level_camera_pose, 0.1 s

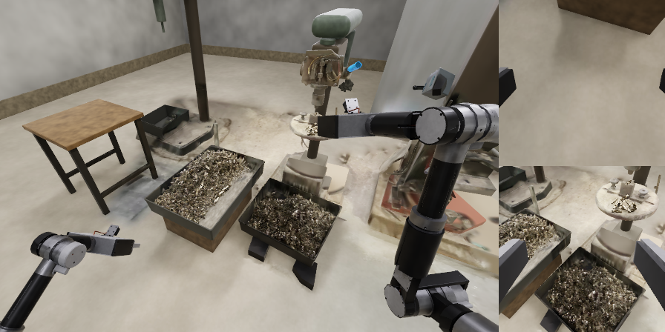R 215 280 546, -12 44 89, 99 0 13, 57. L -418 688 477, 9 82 57, 99 0 -16, 82. Base. Camera 1038, 0 60 80, 100 0 0
R554570387488544589599500513057 L395672369509582557599500484082 B500500500

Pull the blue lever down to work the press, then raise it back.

R548557386486542590599501515056
